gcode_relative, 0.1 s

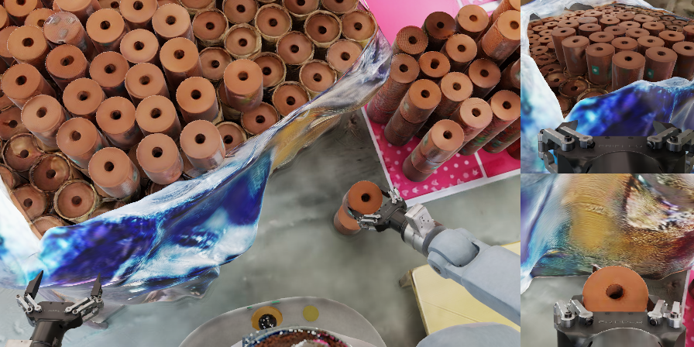R 359 -293 280, 64 35 -69, 48 -88 0, 79. L 295 329 560, 78 -21 -59, -27 -96 -1, 104. Camera 116 13 1631, 25 -6 -97, -23 -97 0

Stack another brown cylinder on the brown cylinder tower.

T1 G91 G1 X-1.3 Y-1.0 Z-14.0 A0.2 B0.2 C-1.3 S38.4
